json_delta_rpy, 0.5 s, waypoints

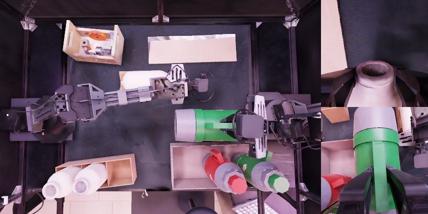R -31 -181 306, 0 64 -77, 100 -2 -1, 14. L 154 -54 48, 34 1 -94, -94 -1 -34, 48. Camera -13 -3 857, 7 0 -100, -2 -100 0

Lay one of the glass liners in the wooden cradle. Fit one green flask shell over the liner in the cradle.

{"right": {"position": {"x": -0.1, "y": 0.1, "z": 0.1}, "rotation": {"roll": 0.0, "pitch": -0.1, "yaw": 0.0}, "grip": 0.00}, "left": {"position": {"x": -1.0, "y": 3.8, "z": 0.2}, "rotation": {"roll": 1.0, "pitch": 0.0, "yaw": 0.0}, "grip": 1.00}}
